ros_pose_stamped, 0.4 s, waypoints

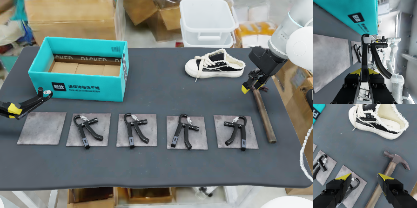R 821 -398 113, 3 22 -98, 48 -86 -18, 65. L 692 436 127, -16 -94 -30, -5 -29 96, 16. Camera 141 -4 849, 63 -3 -77, -2 -100 2
right_pose: {position: {x: 0.8209, y: -0.3978, z: 0.1125}, orientation: {x: -0.963, y: -0.245, z: -0.041, w: 0.104}}
right_gripper: {position: 0.0650}
left_pose: {position: {x: 0.6917, y: 0.4360, z: 0.1270}, orientation: {x: 0.802, y: -0.066, z: -0.050, w: 0.591}}
left_gripper: {position: 0.0158}

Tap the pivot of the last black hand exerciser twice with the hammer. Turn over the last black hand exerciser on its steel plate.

right_pose: {position: {x: 0.8170, y: -0.3823, z: 0.1257}, orientation: {x: -0.946, y: -0.295, z: -0.087, w: 0.102}}
right_gripper: {position: 0.0657}
left_pose: {position: {x: 0.6773, y: 0.4324, z: 0.1409}, orientation: {x: 0.751, y: 0.058, z: -0.096, w: 0.651}}
left_gripper: {position: 0.0000}
